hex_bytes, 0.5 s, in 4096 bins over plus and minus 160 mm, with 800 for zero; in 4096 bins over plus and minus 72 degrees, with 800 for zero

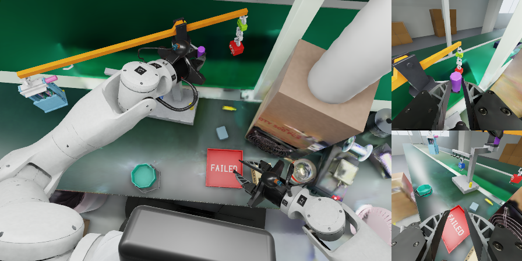R 126 750 107, -65 53 54, 64 0 77, 36. L 15 635 410, 55 50 67, 78 0 -63, 21. Camera 907, 0 96 28, 100 0 0

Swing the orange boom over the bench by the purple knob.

8008008008008008008FC8158088418008008008F4
